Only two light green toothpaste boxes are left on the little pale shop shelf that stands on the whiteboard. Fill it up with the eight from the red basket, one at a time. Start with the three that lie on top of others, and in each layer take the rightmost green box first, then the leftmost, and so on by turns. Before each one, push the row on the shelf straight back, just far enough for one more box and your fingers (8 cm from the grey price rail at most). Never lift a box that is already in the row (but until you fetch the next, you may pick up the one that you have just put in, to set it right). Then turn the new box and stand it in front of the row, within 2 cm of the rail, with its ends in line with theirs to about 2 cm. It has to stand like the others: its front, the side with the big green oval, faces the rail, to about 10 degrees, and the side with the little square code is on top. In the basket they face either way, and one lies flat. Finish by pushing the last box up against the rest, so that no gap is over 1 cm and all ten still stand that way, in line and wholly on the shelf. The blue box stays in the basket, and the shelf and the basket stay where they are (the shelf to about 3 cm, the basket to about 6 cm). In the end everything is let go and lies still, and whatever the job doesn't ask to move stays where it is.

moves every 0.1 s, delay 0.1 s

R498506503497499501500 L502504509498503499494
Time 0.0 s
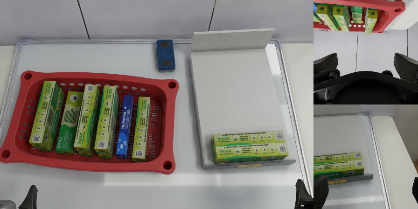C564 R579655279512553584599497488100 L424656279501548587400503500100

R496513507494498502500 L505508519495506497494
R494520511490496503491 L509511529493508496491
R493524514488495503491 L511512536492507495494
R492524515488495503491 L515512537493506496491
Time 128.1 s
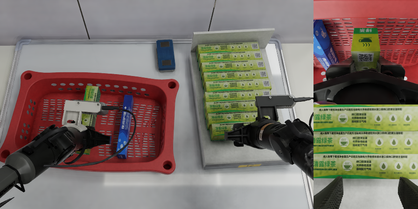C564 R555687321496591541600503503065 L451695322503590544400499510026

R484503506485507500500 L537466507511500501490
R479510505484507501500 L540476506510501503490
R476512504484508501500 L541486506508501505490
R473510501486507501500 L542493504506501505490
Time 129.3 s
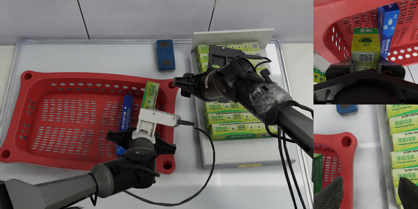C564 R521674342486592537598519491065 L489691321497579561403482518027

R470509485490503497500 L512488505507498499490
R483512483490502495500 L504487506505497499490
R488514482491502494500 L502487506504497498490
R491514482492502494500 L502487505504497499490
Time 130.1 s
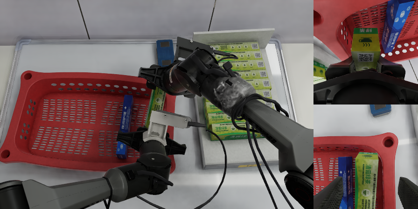C564 R501669344481590538596526487065 L493689322495575565403480516027

R502519483492501492500
R503519483492501492500
R503519483493501492500
R503518483493501493500
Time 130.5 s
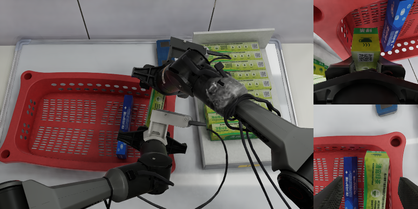C564 R498669344481590539596526487065 L494689322495575566403480516027

R504518483493501493500
R507518484492501492500
R509518485492501492500
R511519484492501492500
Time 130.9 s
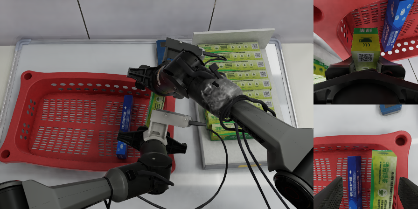C564 R495669344480590539595527487065 L494689322495575566403480516027

R512519483492501492500
R513519483492501492500
R513520483492500491500
R512518485493500492500
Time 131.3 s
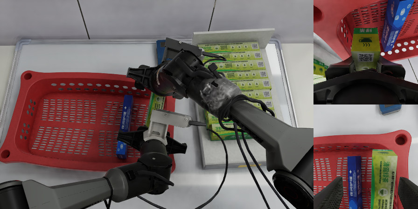C564 R496670343481591538596526486065 L494689322495575566403480516027

R509513489495500494500
R505507494497500497500
R502503497
hold
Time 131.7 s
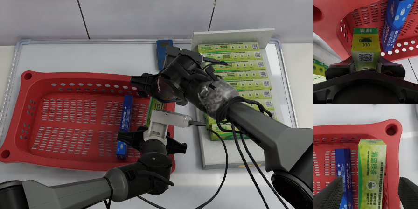C564 R498674340487593533597519485065 L494689322495575566403480516027

hold
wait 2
R499506503501501500500
R498512506502501500500
R496518509
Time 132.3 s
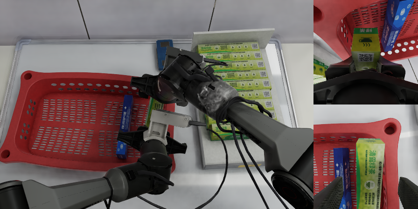C564 R499675340487594533597518484065 L494689322495575566403480516027

R495521511
R495517510
R496513510
R498508509
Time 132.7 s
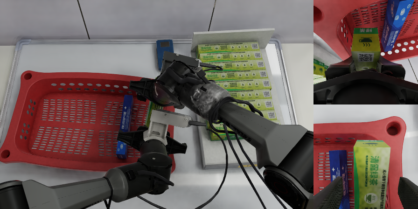C564 R497681341488594533597518484065 L494689322495575566403480516027

R499505508
R500502506502500501460
R500500505502500501460
R500500505502501501460
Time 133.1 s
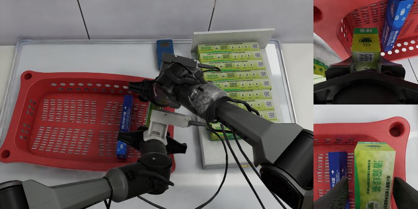C564 R497683342488593534597518485042 L494689322495575566403480516027

R500499505501501501478
R501499505501501501484
R500499505501500501485
R500499504501500501485
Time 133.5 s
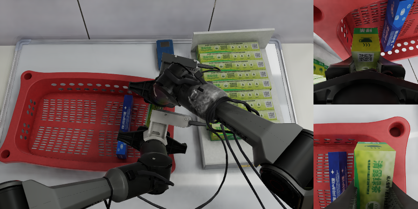C564 R497683342488593534597518485026 L494689322495575566403480515027

R500499504
R500499504 L500500500500501500528
R501499504 L500500500500501500528
R501499502 L500500500500500500520
R498496499 L500501499
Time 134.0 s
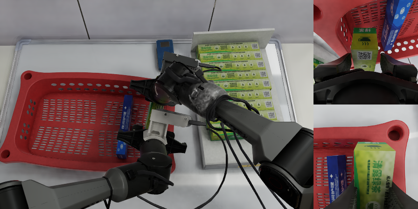C564 R498684344488593534597519484026 L494688323495575566403480516052

R497496496
R497496496
R497496497
R498496498 L500492491
